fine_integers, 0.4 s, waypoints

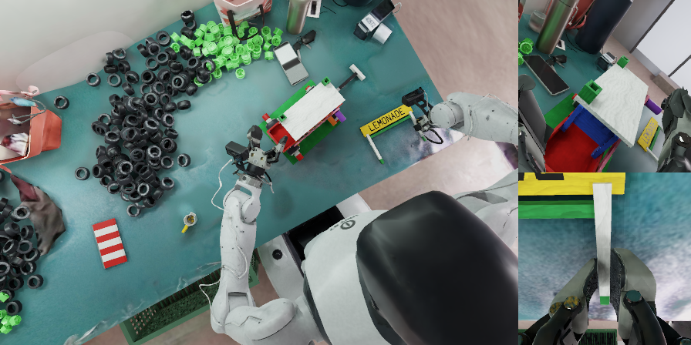R 212 -504 13, -1 -1 -100, 0 -100 1, 9. L 427 18 244, 63 -77 11, -68 -48 56, 99. Camera 296 130 1265, 4 -2 -100, -48 -88 0
21229,-50355,1330,31311,-43,-142,943,42733,1825,24410,15990,-2309,13313,9883

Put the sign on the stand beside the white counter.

21212,-50348,4812,31316,-94,-154,0,42732,1815,24433,15994,-2301,13316,10000
